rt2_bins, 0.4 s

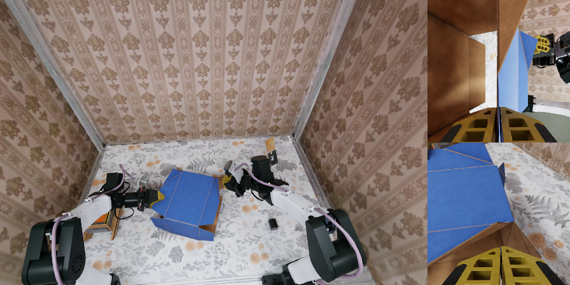R 350 -104 171, 41 78 -48, 89 -46 0, 0. L 304 159 154, 16 -94 -30, -9 -32 94, 3. Camera -89 -35 896, 67 -4 -74, -7 -100 -1

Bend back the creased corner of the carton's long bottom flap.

0 128 128 128 128 128 128 255 128 128 128 128 128 128 255
